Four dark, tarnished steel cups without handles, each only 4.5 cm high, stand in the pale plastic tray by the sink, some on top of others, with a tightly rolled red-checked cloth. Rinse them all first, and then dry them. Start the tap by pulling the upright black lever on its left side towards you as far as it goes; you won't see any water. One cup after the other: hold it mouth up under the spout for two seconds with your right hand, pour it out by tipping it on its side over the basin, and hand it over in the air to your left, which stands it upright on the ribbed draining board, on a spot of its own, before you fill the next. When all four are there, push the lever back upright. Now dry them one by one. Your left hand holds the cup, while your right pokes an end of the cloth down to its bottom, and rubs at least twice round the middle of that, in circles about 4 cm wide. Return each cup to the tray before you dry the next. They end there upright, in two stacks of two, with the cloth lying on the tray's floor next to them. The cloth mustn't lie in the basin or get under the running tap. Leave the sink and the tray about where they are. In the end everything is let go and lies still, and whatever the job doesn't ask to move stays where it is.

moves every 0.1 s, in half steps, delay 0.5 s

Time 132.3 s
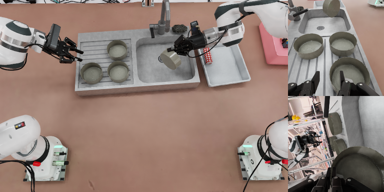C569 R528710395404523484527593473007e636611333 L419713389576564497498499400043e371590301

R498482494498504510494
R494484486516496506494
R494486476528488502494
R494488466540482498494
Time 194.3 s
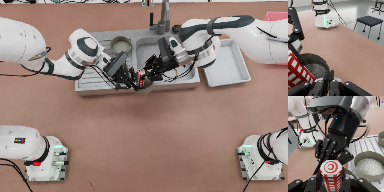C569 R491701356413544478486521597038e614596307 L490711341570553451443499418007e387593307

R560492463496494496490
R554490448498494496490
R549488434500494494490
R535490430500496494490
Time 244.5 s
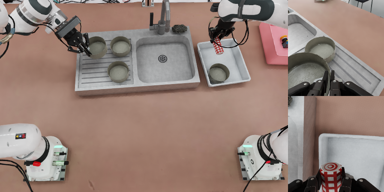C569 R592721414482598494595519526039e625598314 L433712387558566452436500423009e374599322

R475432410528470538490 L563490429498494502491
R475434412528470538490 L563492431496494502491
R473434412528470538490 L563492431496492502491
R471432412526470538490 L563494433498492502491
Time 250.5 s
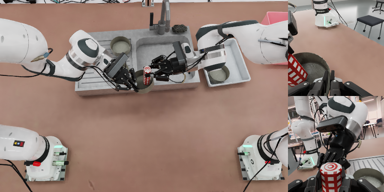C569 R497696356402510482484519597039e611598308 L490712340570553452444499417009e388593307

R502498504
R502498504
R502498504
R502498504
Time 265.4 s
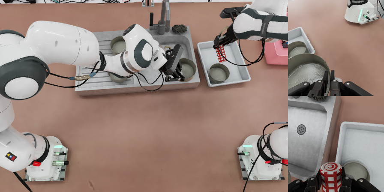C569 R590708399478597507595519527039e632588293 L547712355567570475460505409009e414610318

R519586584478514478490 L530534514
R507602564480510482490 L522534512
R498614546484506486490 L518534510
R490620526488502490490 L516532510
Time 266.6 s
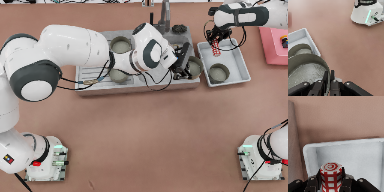C569 R597738421499600491600502506039e627608329 L554712357566571477462505408009e419614319

R498558506496498496490 L514524506
R498556506496498496490 L510512504
R500554506496498496490 L504502502
R500552506496496496490
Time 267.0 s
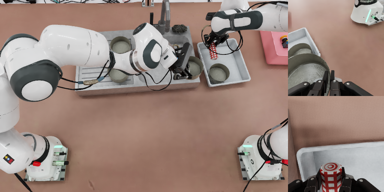C569 R597744421499600491600502506039e626611332 L554714358566572477462505408009e420615319

R500548506498496496490 L498496500
R500548506498496496490
R500550504496496494490
R500552502496496494490
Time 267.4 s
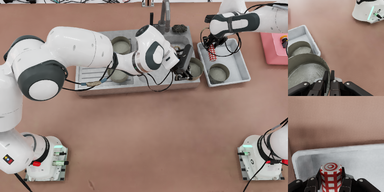C569 R596748421499600491600502506039e626612334 L556717358566572477462505408009e422618321

R500548504496496494490
R500542504496498494490
R500538504496498494490
R500534504496498494490
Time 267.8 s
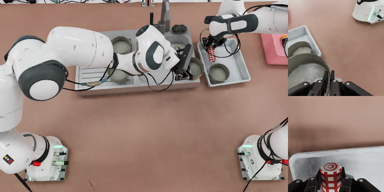C569 R596750422498600491600502506039e625614335 L556717358566572477462505408009e422618321

R500534504496496496490
R502534504496496496490
R502534502496496496490
R502534502496496496490
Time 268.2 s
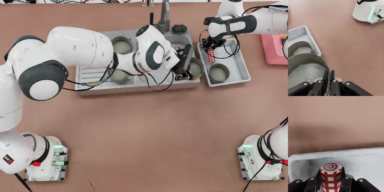C569 R596752421499600491600502506039e625615336 L556717358566572477462505408009e422618321

R502534502496496496490
R502534502496496496490
R502534502496496496490
R500532502496496496490
R498524502
R498512502
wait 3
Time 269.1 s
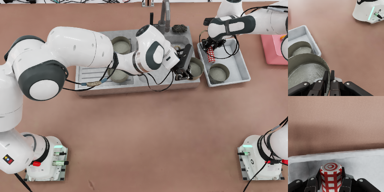C569 R597755422500600490600501506039e624616337 L556717358566572477462505408009e422618321

hold
hold
hold
hold
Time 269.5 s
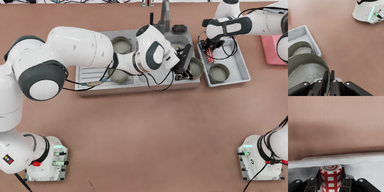C569 R596756422500599490600500507039e623618338 L556717359566572477462505407009e422618321

R498498500500500500514
R498498500500500500509
R500500500500500500509
hold
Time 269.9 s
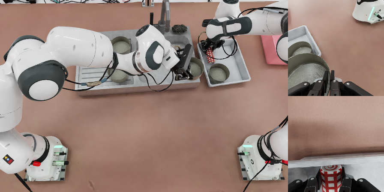C569 R596756422501599489600500508039e623618338 L556717358565572477462505408009e422618320

hold
hold
hold
hold
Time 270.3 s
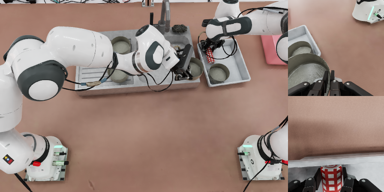C569 R596756422501599489600500508048e623618338 L556717358565572477462505408009e422618320

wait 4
R500482500
R500464498
R502430498
R504400494
R506374490
R508362486
R502362472506492504500
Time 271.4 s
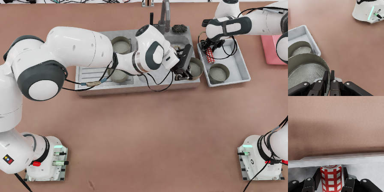C569 R596756422501599489600500508047e623617337 L556717358565572477462505408009e422618320

R494368460510486510500
R481394438516474516500
R471418418520466520500
R465434408526460524500
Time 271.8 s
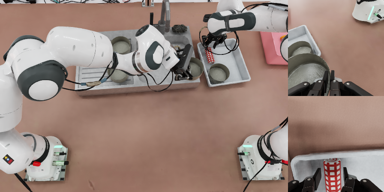C569 R596743424502599489600499508047e624612333 L556717358565572477462505408009e422618320

R465444404528458524500
R469444402528458524500
R473442404528458522500
R475440408530458522500
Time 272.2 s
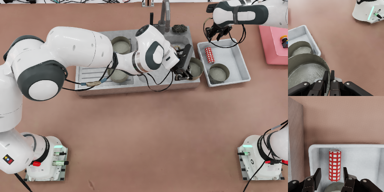C569 R594727422498600496598502520047e626603323 L556717358565572477462505408009e422618320

R477438410532458522500
R479440412532460520500
R481440414532460518500
R483442414532460518500
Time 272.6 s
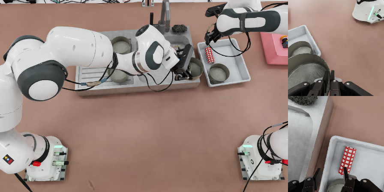C569 R586720412486599506590510543047e628595310 L556717358565572477462505408009e422618320

R481442416532460518500
R481442418532460518500
R477442418534460518500
R477446420532462518500
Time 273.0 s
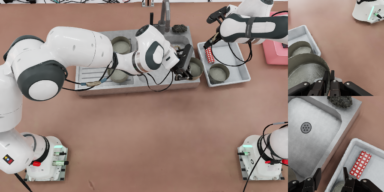C569 R579713402471594515576514564047e629589297 L556717358565572477462505408009e422618320

R477450420532462518500
R475484438524472514500
R472516454518480510500
R474544474510490506500
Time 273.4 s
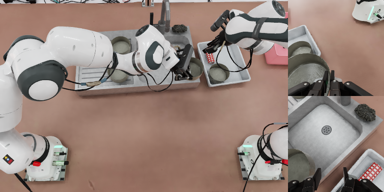C569 R573705392456588519557510582047e630587285 L556717358565572477462505408009e422618320

R480556492506498500500
R490552502
R494550510
R492542514
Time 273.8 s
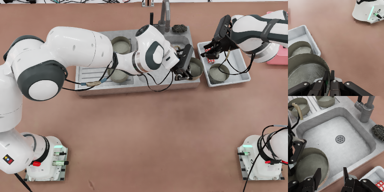C569 R567701384445581521540503591047e632586278 L556717358565572477462505408009e422618320

R492530516
R492528516
R492524514
R492524512
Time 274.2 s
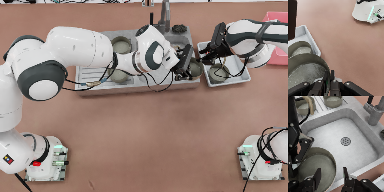C569 R564709382444580521537502593047e630586282 L556717358565572477462505408009e422618320

R496520510
R496520510
R496520510
R494520508
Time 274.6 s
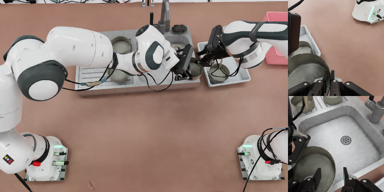C569 R562712383444580521537502593047e628587286 L556717358565572477462505408009e422618320

R496516508
R498512506
R502508506
R502506506
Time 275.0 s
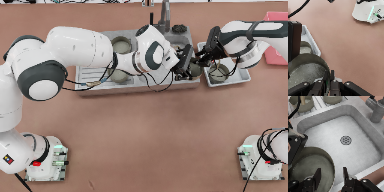C569 R561714384444580521537502593047e627588289 L556717358565572477462505408009e422618320

R504506504
R504506504
R504506504
R504506504
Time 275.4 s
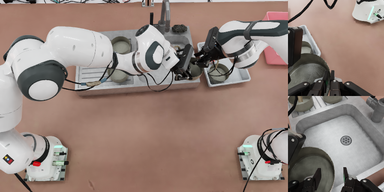C569 R560716384444580521537502593047e627588290 L556717358565572477462505408009e422618320

R504506504
R502506502
R502504500
hold
hold
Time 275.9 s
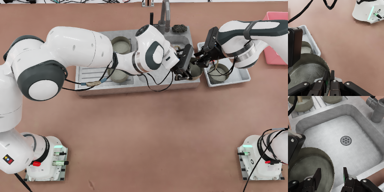C569 R560715385444580521538502593047e627588290 L556717358565572477462505408009e422618320

R504500502
hold
hold
hold
